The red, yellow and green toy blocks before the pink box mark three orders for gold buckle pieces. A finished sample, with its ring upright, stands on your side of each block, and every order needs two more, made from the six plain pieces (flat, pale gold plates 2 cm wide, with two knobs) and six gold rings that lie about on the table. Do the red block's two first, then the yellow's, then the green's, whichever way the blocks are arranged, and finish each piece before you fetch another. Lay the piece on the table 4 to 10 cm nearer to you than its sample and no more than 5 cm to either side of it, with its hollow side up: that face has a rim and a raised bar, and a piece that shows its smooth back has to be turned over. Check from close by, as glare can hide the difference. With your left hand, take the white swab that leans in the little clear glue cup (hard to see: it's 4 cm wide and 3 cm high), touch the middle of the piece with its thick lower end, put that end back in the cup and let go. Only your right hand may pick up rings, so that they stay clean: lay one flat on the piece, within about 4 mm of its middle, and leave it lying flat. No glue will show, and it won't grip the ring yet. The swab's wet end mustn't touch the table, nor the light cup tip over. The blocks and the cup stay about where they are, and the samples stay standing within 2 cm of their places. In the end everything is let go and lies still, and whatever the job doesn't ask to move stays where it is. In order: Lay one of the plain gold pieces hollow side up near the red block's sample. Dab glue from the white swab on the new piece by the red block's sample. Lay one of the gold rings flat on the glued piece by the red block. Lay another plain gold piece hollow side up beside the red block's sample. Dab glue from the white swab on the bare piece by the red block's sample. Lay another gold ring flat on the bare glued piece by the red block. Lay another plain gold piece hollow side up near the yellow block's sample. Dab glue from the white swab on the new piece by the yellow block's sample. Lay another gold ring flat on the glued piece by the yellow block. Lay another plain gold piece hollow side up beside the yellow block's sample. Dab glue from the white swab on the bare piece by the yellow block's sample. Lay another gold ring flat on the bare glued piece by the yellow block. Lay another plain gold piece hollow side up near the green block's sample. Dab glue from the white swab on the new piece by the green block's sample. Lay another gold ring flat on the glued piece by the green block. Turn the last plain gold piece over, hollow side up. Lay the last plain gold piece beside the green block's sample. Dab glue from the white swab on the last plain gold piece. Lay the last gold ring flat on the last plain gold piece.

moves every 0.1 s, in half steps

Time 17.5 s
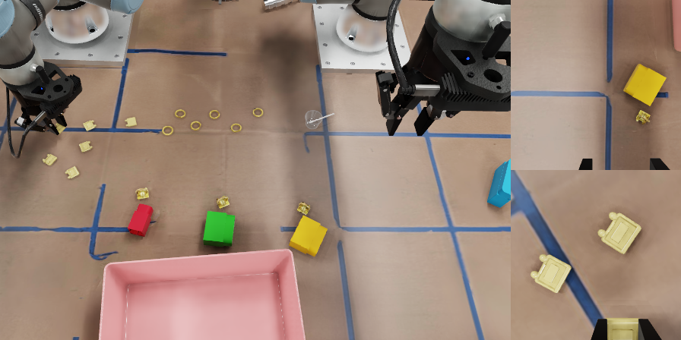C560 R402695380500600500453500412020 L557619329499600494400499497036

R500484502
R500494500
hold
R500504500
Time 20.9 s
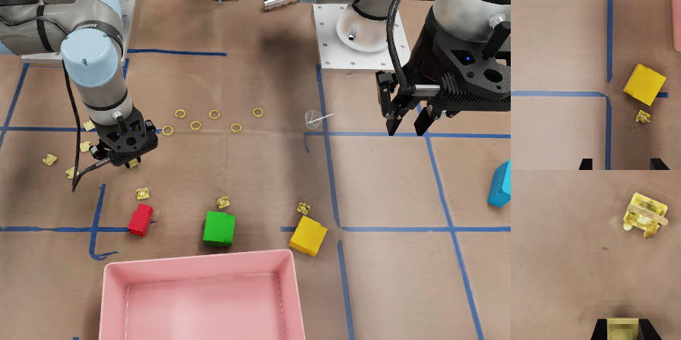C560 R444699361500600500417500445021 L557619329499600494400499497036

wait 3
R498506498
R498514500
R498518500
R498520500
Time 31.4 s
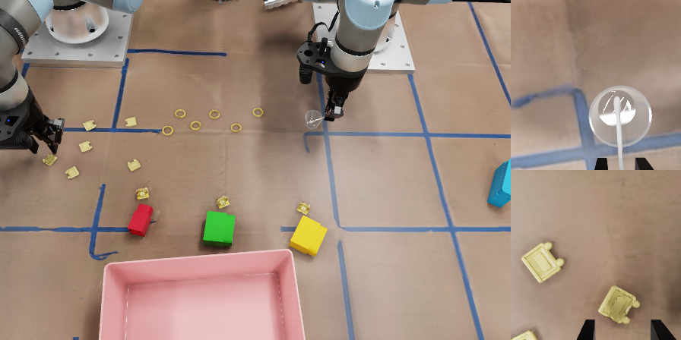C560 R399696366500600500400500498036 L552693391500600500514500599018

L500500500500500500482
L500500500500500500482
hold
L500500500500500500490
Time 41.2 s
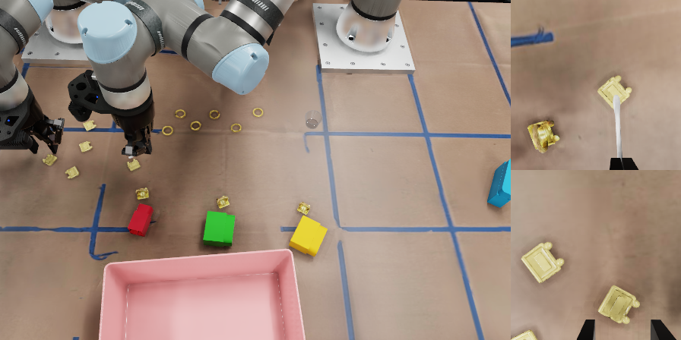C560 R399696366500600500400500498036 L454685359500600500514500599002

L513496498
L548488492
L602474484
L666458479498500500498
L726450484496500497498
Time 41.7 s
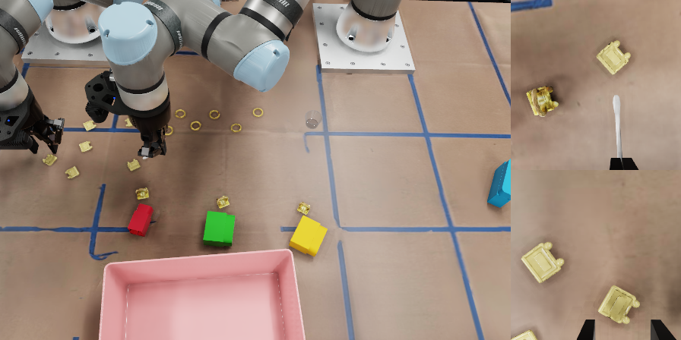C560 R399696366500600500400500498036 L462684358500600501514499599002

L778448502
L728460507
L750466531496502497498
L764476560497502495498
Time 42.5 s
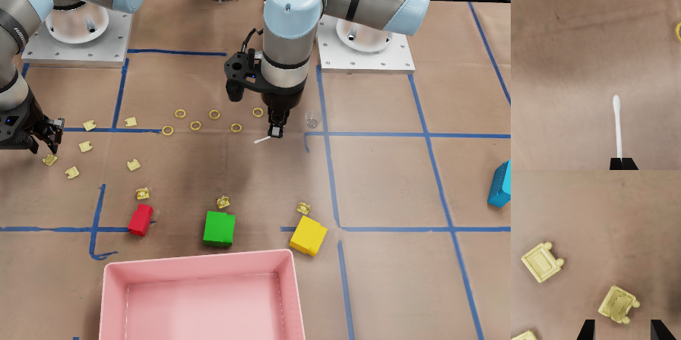C560 R399696366500600500400500498036 L523677367503600499515500599002

L677520609
L658530616501500496498
L632536613
L613538608501500496498
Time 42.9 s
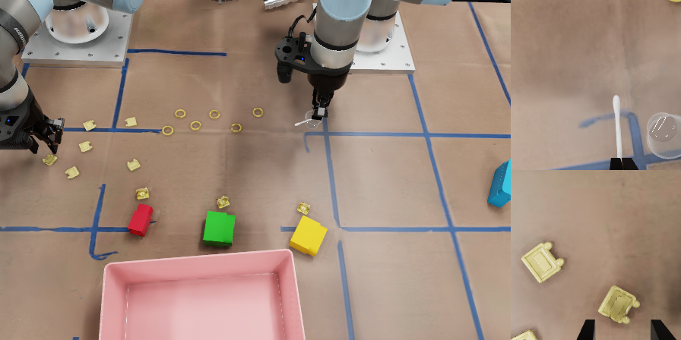C560 R399696366500600500400500498036 L544681381504600499516500599002

L588532589
L558522561
L534512535
L517506517
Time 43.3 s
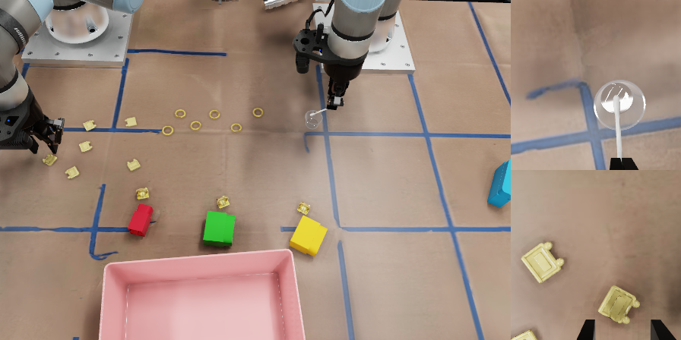C560 R399696366500600500400500498036 L552684390505600500516499599002

L509502508
L504500503
hold
hold
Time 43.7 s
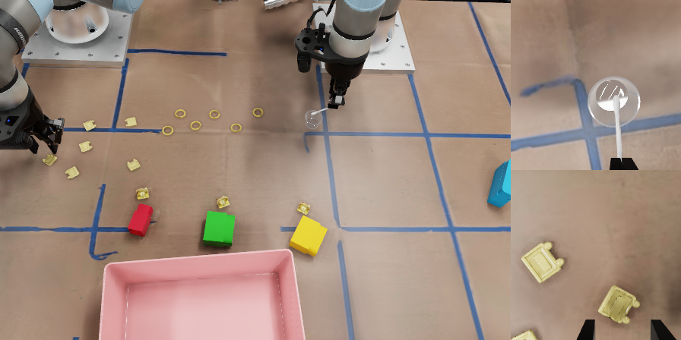C560 R399696366500600500400500498036 L553684391505600500516499599002

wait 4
L500512500
L500524500
L500534500
L500542502
L500542502
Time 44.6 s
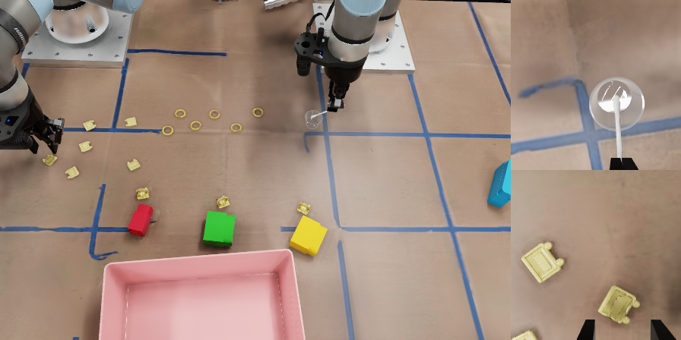C560 R399696366500600500400500498036 L553688391506600499516500599002

L500540502
L500534502
L500526500
L500516500
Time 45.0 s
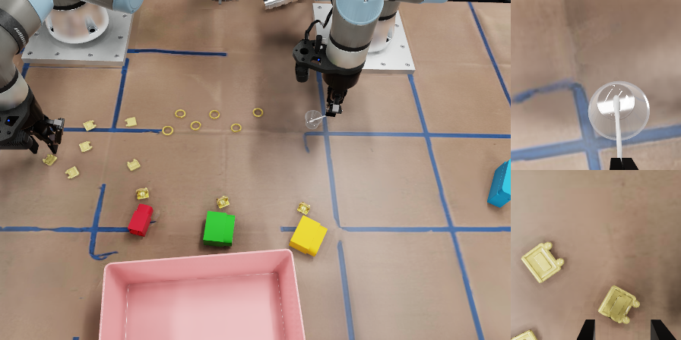C560 R399696366500600500400500498036 L553691391506600499516500599002

L500510500500500500534
L500506502500500500534
L500504502500500500534
L500502502500500500534
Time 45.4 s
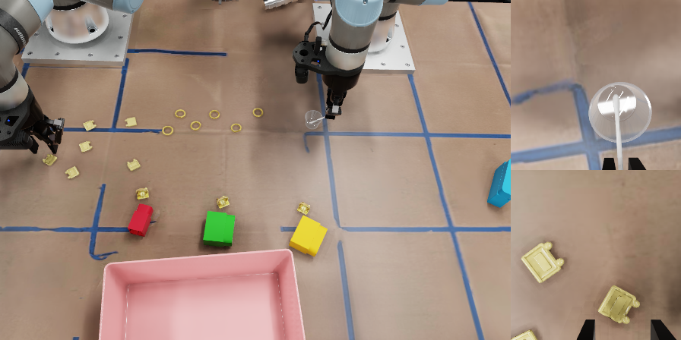C560 R399696366500600500400500498036 L553692391506600499516500599018

L500502502500500500526
L500502502500500500511
hold
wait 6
L513466498
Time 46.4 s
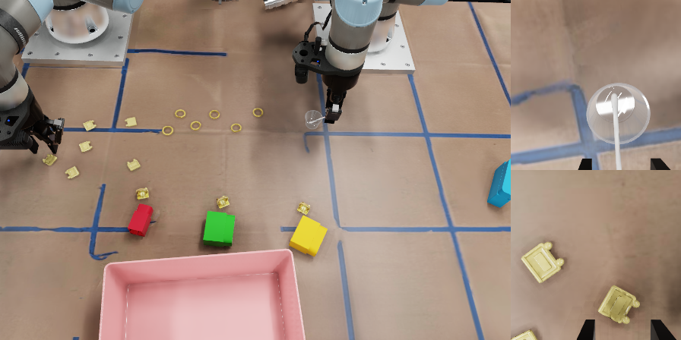C560 R399696366500600500400500498036 L553693391506600499516500599036

L523434496
L523436494
L519448493
L513468496
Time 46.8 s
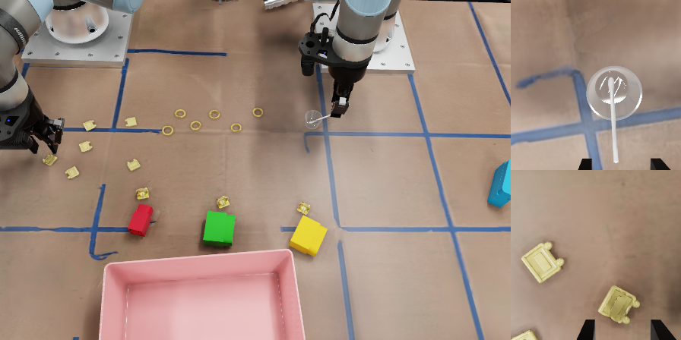C560 R399696366500600500400500498036 L555687391506600499516500599036

L507482497
L503490496
L502494498
hold
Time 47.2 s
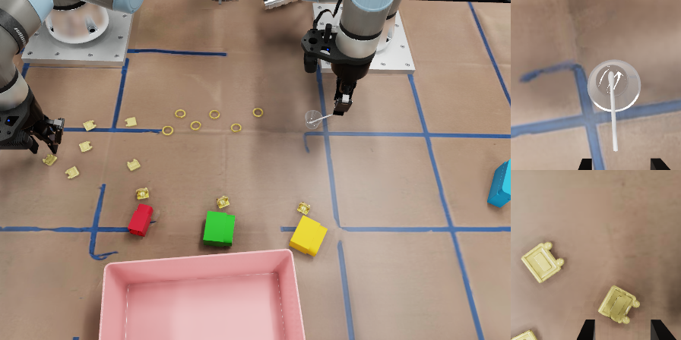C560 R399696366500600500400500498036 L556684390506600499516500599036

hold
hold
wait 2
L498504500
L498504502
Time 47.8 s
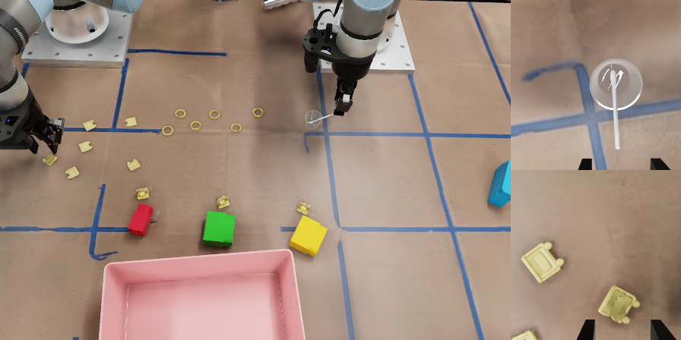C560 R399696366500600500400500498036 L556684390506600499516501599036

L498504502
hold
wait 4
R497486504
R488454510
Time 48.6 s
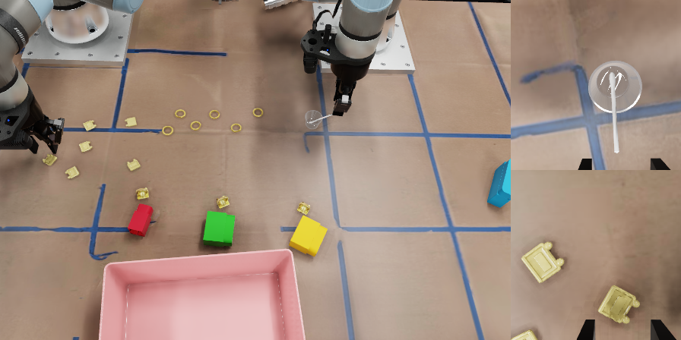C560 R399696366500600500400500498036 L556685390506600499516500599036

R478412522
R471376535
R471360546
R478376545
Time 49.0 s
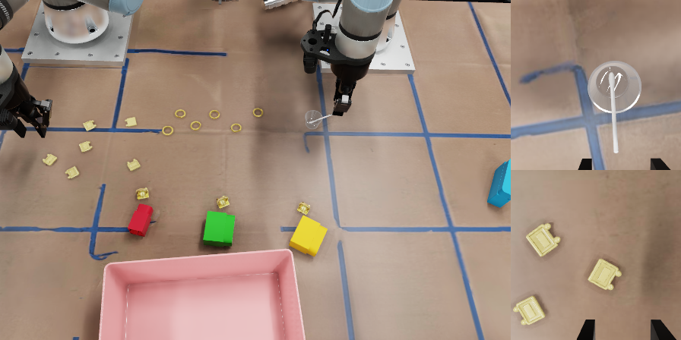C560 R396683370500600500400500498036 L556685390506600499516500599036

R486410534
R494444523
R497470514
R499486506
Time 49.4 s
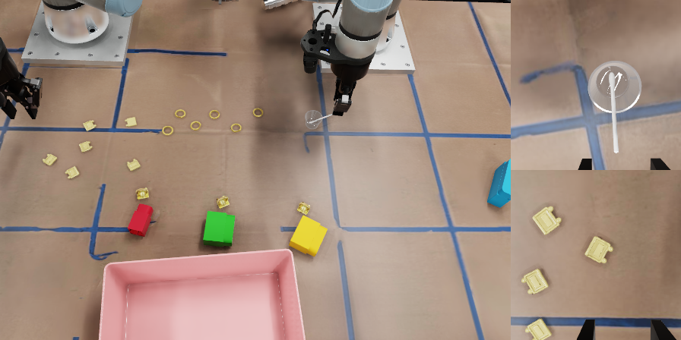C560 R394675373500600500400500498036 L556685390506600499516500599036

R500492502
hold
hold
hold
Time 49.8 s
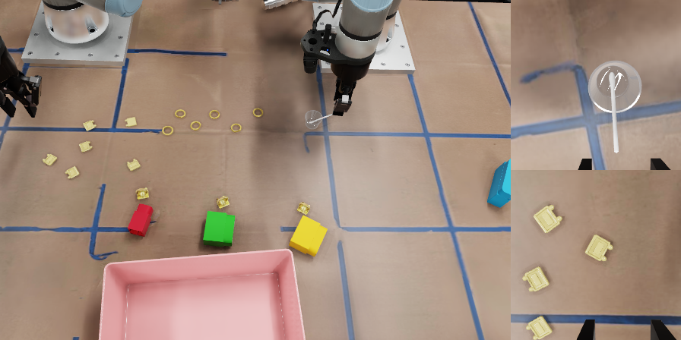C560 R394674373500600500400500498036 L556685390506600499516500599036

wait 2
R497484493
R493438482
R491378472
R492322468
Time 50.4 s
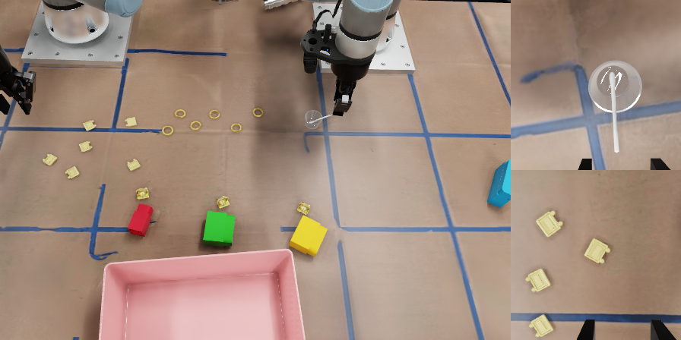C560 R393668371500600500400500498036 L556685390506600499516500599036

R496294475
R501314486
R503364494
R504416501
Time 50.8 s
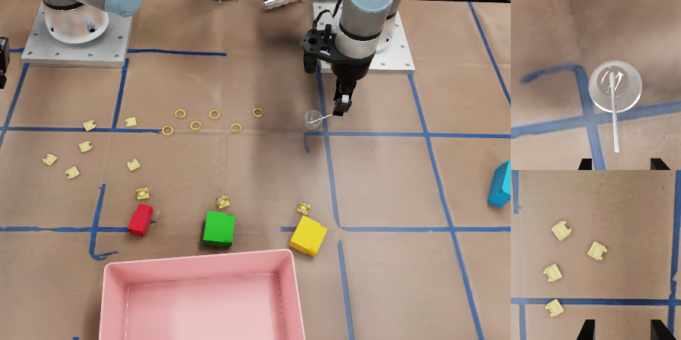C560 R393646369500600500400500498036 L556685390506600499516500599036

R504456503
R502478502
R502490500
R502496500
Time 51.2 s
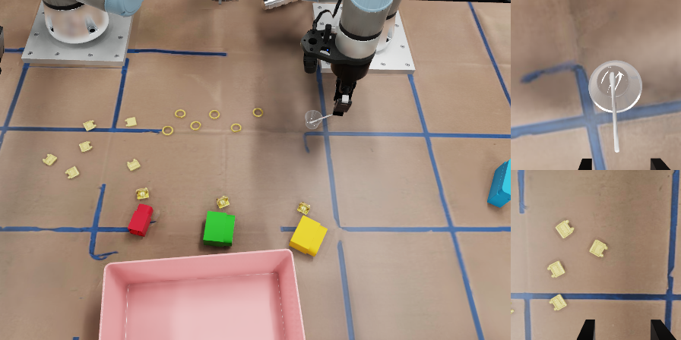C560 R393642369500600500400500498036 L556685390506600499516500599036

hold
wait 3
R507508497
R527522487
R562546475
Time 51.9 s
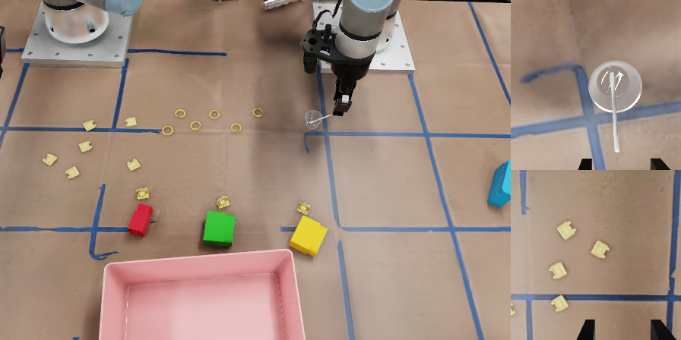C560 R394642369500600500400500498036 L556685390506600499516500599036

R604576464
R649606462
R694632470
R732654489
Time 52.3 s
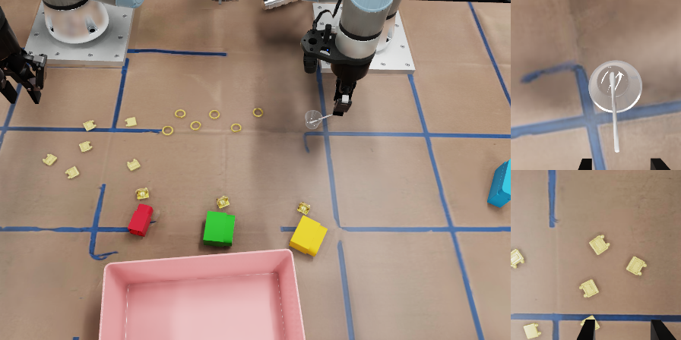C560 R411653364500600500400500498036 L556685390506600499516500599036

R689624500
R707634525
R720640554
R676612550
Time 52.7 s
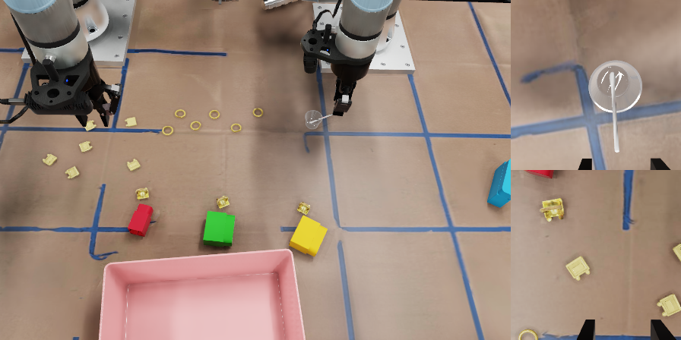C560 R436670365500600500400500498036 L556685390506600499516500599036

R689622577
R689624601
R689630624
R646602604
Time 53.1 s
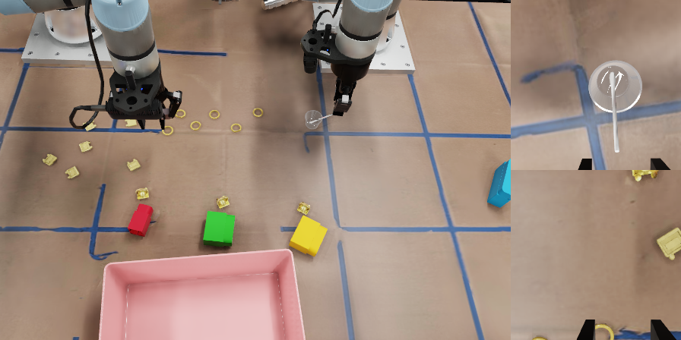C560 R456682374500600500400500498036 L556685390506600499516500599036

R627594608
R602578600
R578562583
R552544560
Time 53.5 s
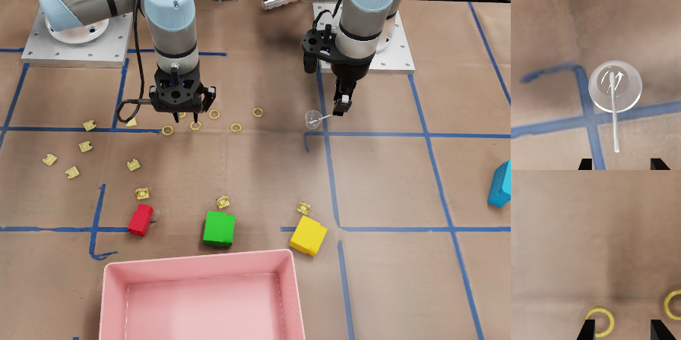C560 R473694387500600500400500498036 L556685390506600499516500599036

R530528538
R514516521
R506508511
R503506507
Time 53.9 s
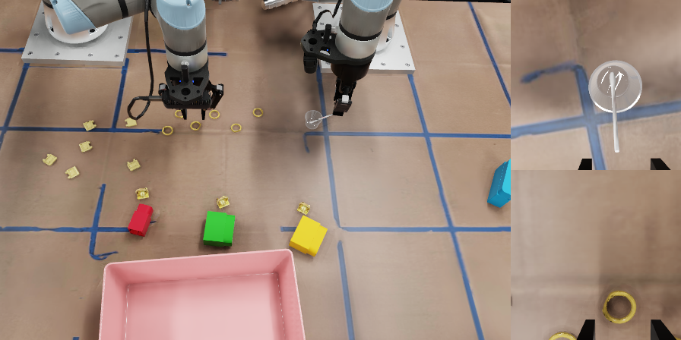C560 R476696391500600500400500498036 L556685390506600499516500599036

R500504502
hold
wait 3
R499506494
R499514492
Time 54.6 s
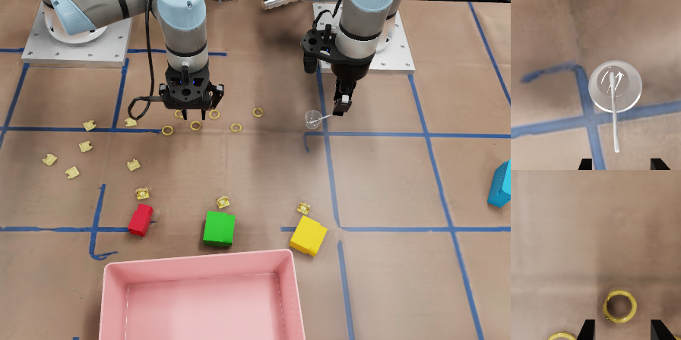C560 R475697391500600500400500498036 L556685390506600499516500599036

R502520488
R502524488
R503524486
R502522488
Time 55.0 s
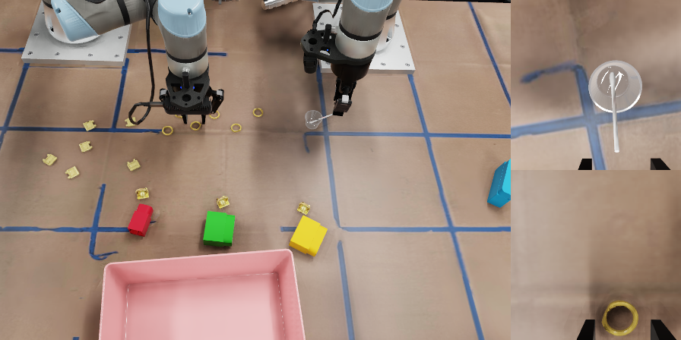C560 R475700390500600501400500498036 L556685390506600499516500599036

R502520488
R502514490
R503508492
R503504494498500500494
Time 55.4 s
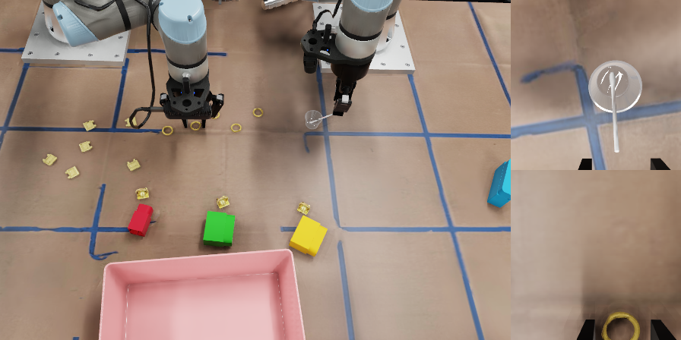C560 R475702389500600501400500498036 L556685390506600499516500599036

R503500496498500500494
R502500498498500500494
hold
hold
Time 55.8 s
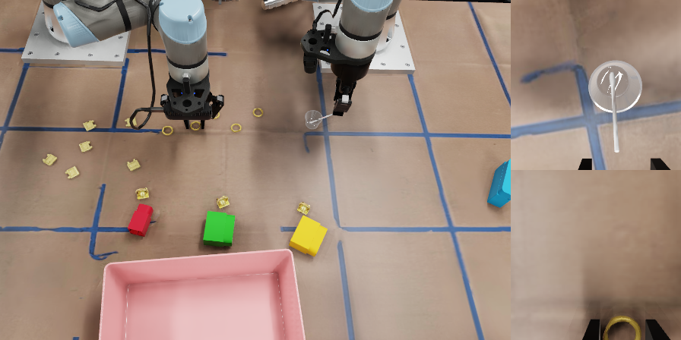C560 R476702388500600500400500498029 L556685390506600499516500599036

hold
hold
hold
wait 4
R500500498502500500485
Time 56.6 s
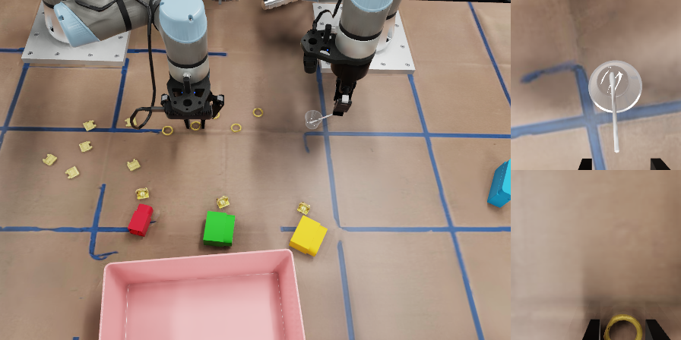C560 R476702388500600500400500498029 L556685390506600499516500599036

R500500498502500500485
R500500498500500500485
R500498498
R500498498500500500491
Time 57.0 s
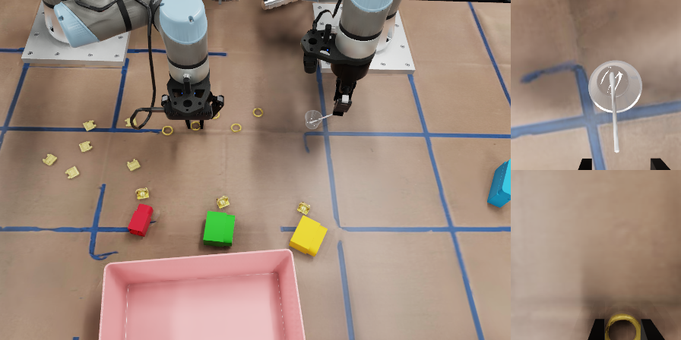C560 R476702388500600500400500498024 L556685390506600499516500599036

R500498498500500500491
R500498498500500500491
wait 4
R500478502
R500456500
R500458500
R500466500
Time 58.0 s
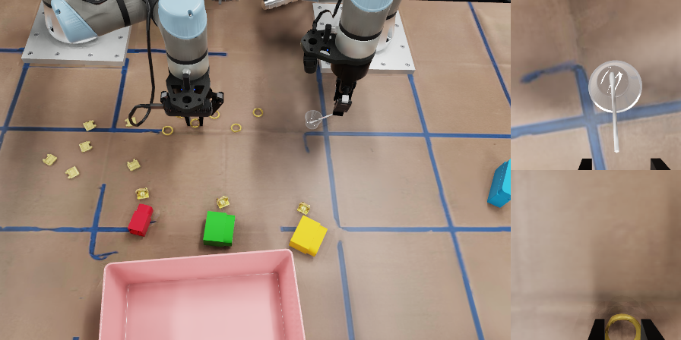C560 R476698388500600500400500498024 L556685390506600499516500599036

R500480500
R500490500
R500496500
hold
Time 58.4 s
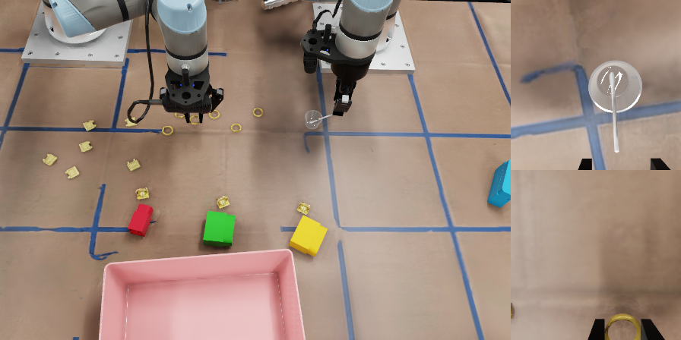C560 R476696388500600500400500498024 L556685390506600499516500599036

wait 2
R500504500
hold
R500504502
hold
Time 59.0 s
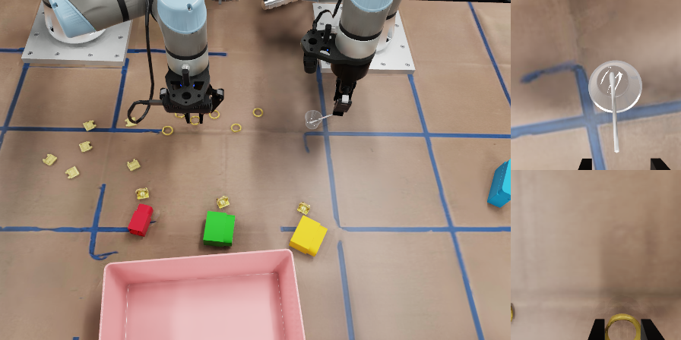C560 R476696388500600500400500498024 L556685390506600499516500599036

hold
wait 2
R485500483
R441498443
R381498393
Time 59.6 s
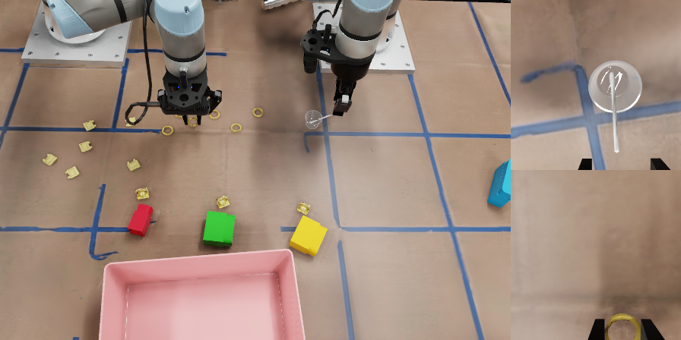C560 R473696386500600500400500498024 L556685390506600499516500599036

R324498358
R295498351
R334498384
R361498414
